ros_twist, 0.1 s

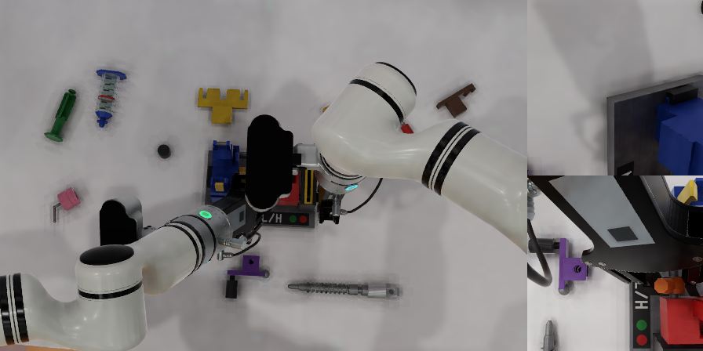R 353 -63 54, 0 2 -100, 100 0 0, 20. L 351 20 51, 46 -40 -79, 87 0 50, 26. Camera 158 9 917, 25 1 -97, 4 -100 0

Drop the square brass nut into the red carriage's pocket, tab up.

right_twist: {linear: {x: 0.012, y: -0.019, z: 0.129}, angular: {x: 0.04, y: -0.06, z: -0.05}}
right_gripper: {position: 0.019}
left_twist: {linear: {x: -0.050, y: 0.011, z: 0.113}, angular: {x: 0.00, y: -0.02, z: -0.05}}
left_gripper: {position: 0.026}
